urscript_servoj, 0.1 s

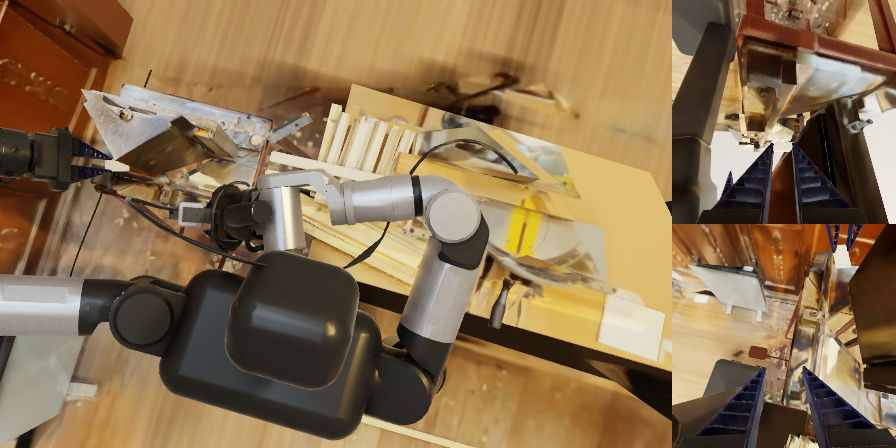R joints -110 -29 72 -115 -94 48 -81, 168 211 249, -17 63 -76, 97 25 -1, 43. L joints 81 95 58 -82 156 81 25, 222 450 222, 19 -60 -78, 96 28 1, 23. Camera 153 -55 1312, 7 2 -100, 27 -96 0
servoj([-1.9129, -0.5039, 1.2603, -1.9991, -1.6466, 0.8357, -1.4092]) # right
rq_move(149) # right
servoj([1.4156, 1.6553, 1.0188, -1.4353, 2.7150, 1.4187, 0.4409]) # left
rq_move(198) # left

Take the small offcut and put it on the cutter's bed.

servoj([-1.9117, -0.5039, 1.2603, -1.9991, -1.6466, 0.8357, -1.4101]) # right
rq_move(147) # right
servoj([1.4070, 1.7277, 0.9450, -1.3432, 2.7827, 1.4273, 0.5085]) # left
rq_move(255) # left
